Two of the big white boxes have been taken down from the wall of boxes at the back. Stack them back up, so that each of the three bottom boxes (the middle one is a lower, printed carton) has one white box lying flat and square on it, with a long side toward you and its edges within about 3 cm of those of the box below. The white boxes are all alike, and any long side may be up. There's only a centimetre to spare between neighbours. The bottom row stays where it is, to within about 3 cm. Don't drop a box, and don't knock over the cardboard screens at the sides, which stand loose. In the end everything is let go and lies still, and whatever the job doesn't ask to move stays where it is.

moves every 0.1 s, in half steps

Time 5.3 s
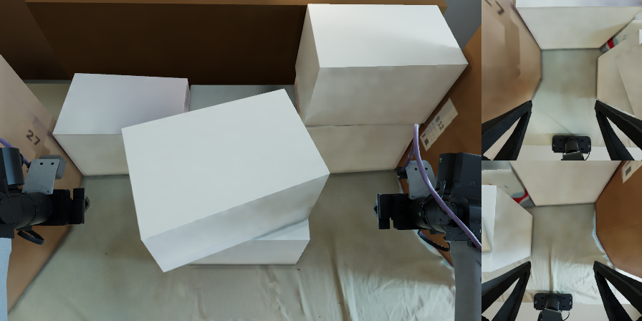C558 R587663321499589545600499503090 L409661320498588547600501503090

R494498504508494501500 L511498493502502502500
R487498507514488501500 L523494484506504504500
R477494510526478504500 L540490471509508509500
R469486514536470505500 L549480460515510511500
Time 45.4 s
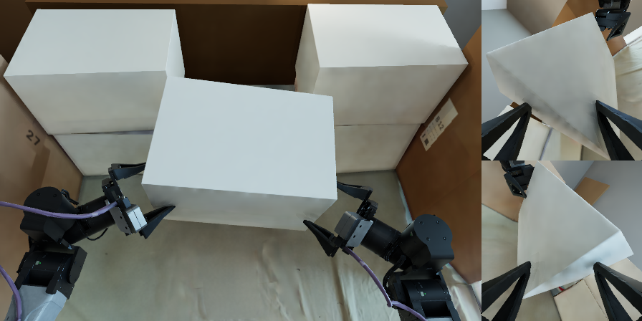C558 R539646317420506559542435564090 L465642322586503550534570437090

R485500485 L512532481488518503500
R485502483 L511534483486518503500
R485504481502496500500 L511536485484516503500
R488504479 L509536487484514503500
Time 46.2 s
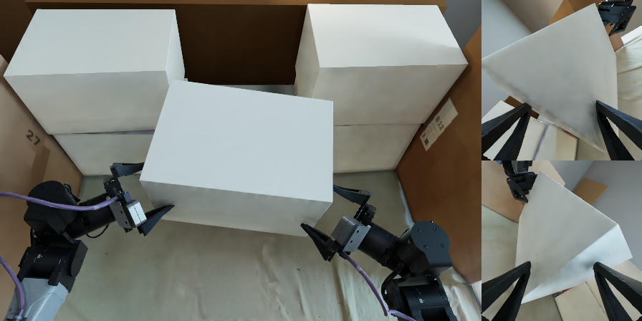C558 R538647315420505560543435563090 L464645324587507550533567433090

R493502491 L512520477492514501500
R493502491 L514520475492514501500
R493502491 L514520477492514501500
R493502491 L514520477492514501500
R493502491 L512520477492514501500
R493502491 L512520477492514501500
R493502491 L514520475492514501500
R493502491 L514520475492514501500
R493502491 L512520477492514501500
R493502491 L514520475492514501500
R486500499502490498500 L518518481494520500500
R480498504502486496500 L523516486496524500500
R480490522506486494500 L524514506498526498500
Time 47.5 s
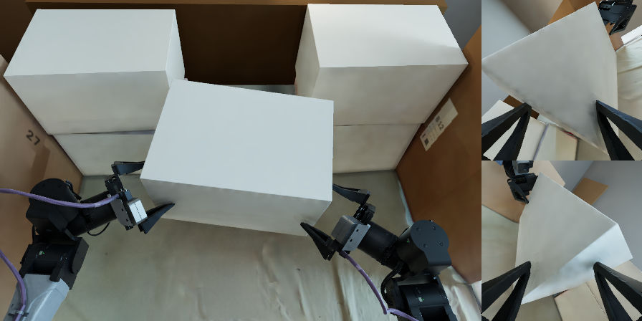C558 R538647316420505560543435563090 L464646326587507549533566433090

R479484538508488495500 L523508518500526496500
R477476542510488495500 L521502518502526496500
R477474538512490495500 L519496510502526498500
R466474529512490497500 L510492501504526498500
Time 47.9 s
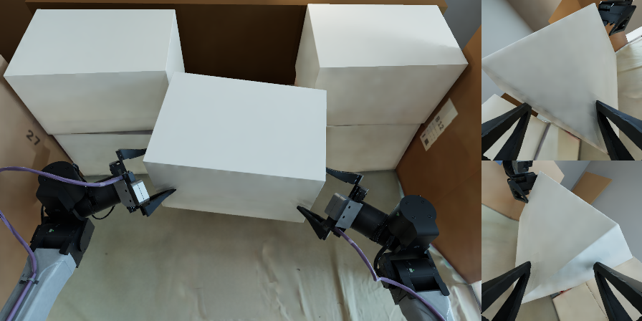C558 R537649326420508560542437565090 L463648336587507549534564431090

R454474520512488497500 L500492496504526500500
R454476518512484497500 L502496500504520500500
R462478523510482497500 L509500507502516500500
R478482526510478497500 L526502506500512500500
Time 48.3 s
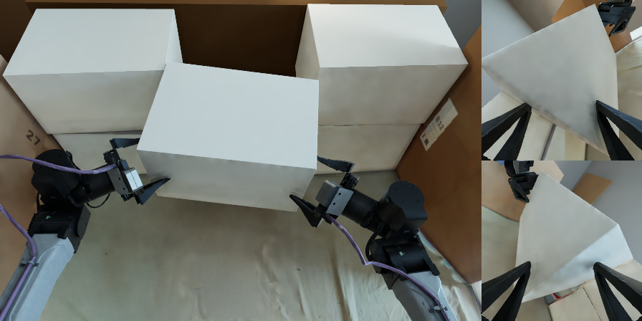C558 R534648331419508559541436565090 L459647341587506549534565432090

R486484527510474497500 L534502505500508500500
R496484530510470499500 L544500504500504500500
R503484532510468499500 L552500506500502500500
R505480541512470497500 L555500514500500500500
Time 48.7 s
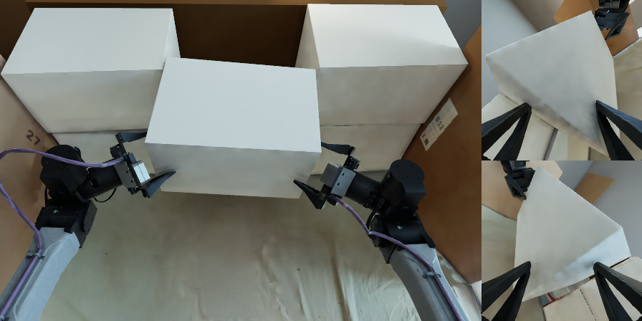C558 R537649343417509555539437568090 L462647345585506552536565434090

R502476546512470497500 L554504522
R494472526514472497500 L545506518498502500500
R486474529514476499500 L538514531496506502500
R479476534514478499500 L533520545494508502500
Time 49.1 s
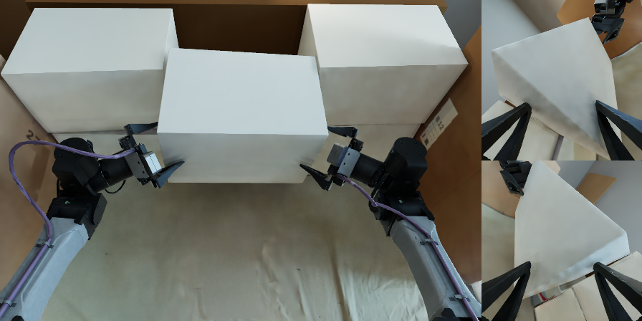C558 R541649353416509553537437569090 L466645351584504554538567436090

R477476536514480499500 L529522544492508501500
R475482538514480501500 L528526548492508503500
R473484540514482501500 L526528550492508503500
R473486540514482501500 L526526552494508504500
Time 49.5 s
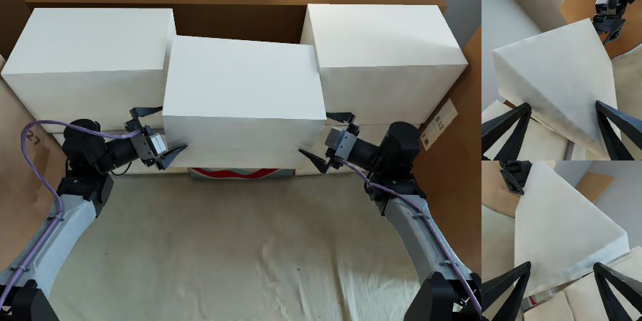C558 R541651363416508554537437568090 L467646361584504554538567437090

R471492536514482501500 L524534546494508506500
R471502516512480501500 L522546526492508503500
R470508502512482501500 L523552510494508504500
R467514487508480501500 L524562496490510503500
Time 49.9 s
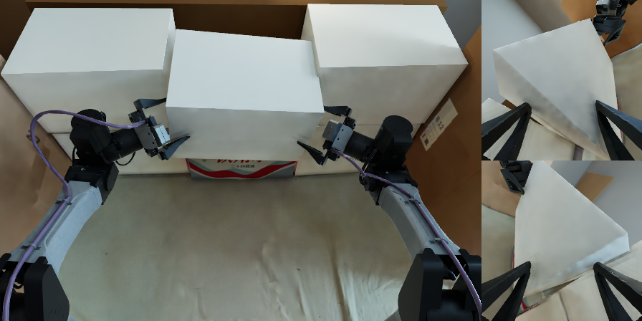C558 R542654370416506554538436567090 L467648368584504555537569438090

R466524479502480500500 L527576490482510503500
R477528486496486500500 L512580497476504502500
R491534493492492499500 L500584504472496504500
R515526493490494499500 L476578502470494504500
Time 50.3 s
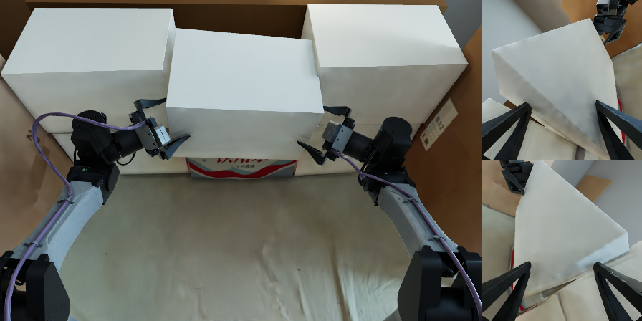C558 R542654371416505553538435566090 L467648369584503555538570439090

R537520491490496499500 L454572500470492504500
R535520491490498499500 L456572498470494504500
R530520498490502499500 L464570501470492502500
R526522504488508499500 L470568504470488502500
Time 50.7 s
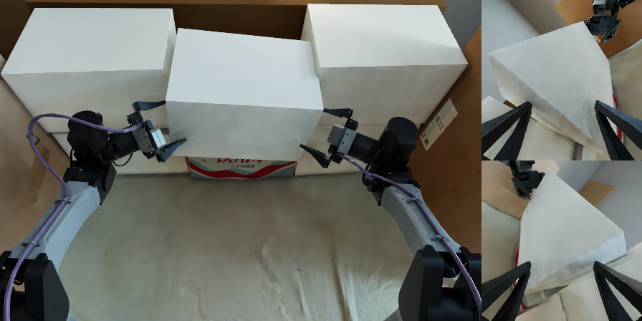C558 R543654368412504548533434567090 L466649367586503551534570438090

R525522508488510499500 L471564508470486502500
R525522510486512499500 L471562510470486502500
R525522510486512499500 L471562510470486502500
R521522510486510501500 L475554508474486500500
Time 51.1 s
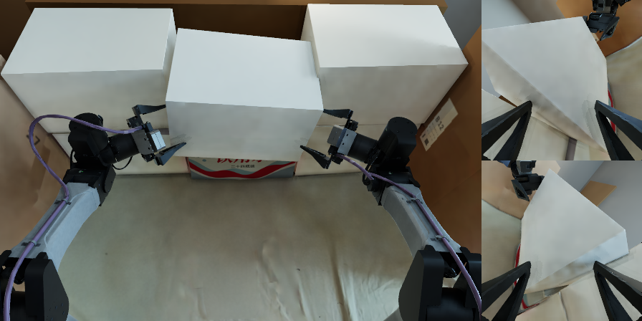C558 R543655368412505548533434568090 L464654367585507552535567434090

R519518510488510501500 L479536508482488501500
R517512509492510499500 L485516507488490501500
R511506509494508500500 L492502505494494500500
R505498508502510498500 L498492504502492500500
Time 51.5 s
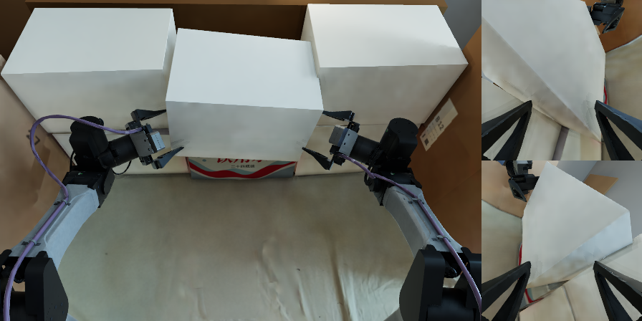C558 R545657368413507549535438570090 L462659368583512555537562431090

R501492508510514497500 L500484504512488501500
R497492508518520495500 L504486506520482504500
R495490510529528492500 L509488507530476504500
R493484513537532493500 L511488511536472505500
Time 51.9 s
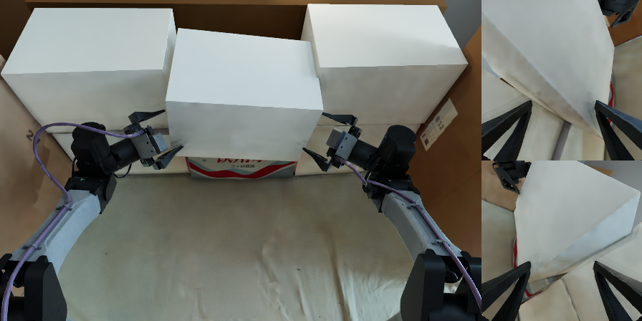C558 R546660369420508559541435564090 L461660369576511564543565437090

R489480517541534491500 L511484515542470505500
R492474521545536494500 L505476518546468506500
R496470524547538494500 L500468520548466504500
R498470526546540496500 L500466520550466502500
